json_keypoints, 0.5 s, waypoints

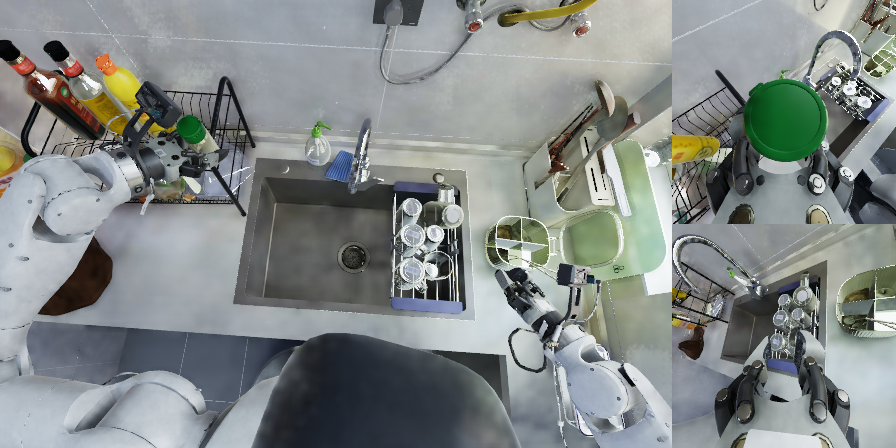R 408 -270 216, 71 55 -43, 29 -79 -53, 32. L 450 357 377, 78 -42 -46, -47 -88 1, 49. Camera 185 38 931, 31 9 -95, 28 -96 0
{"right": {"points": [323.2, -336.2, 268.3, 400.8, -248.9, 230.3, 416.2, -290.4, 202.4]}, "left": {"points": [356.6, 407.3, 432.1, 434.3, 326.6, 376.9, 466.7, 387.7, 376.3]}}

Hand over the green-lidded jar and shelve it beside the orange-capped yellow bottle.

{"right": {"points": [312.0, -398.5, 227.7, 407.1, -326.4, 199.1, 411.8, -364.6, 164.8]}, "left": {"points": [383.5, 458.5, 418.9, 484.8, 422.9, 363.5, 490.4, 449.6, 363.4]}}
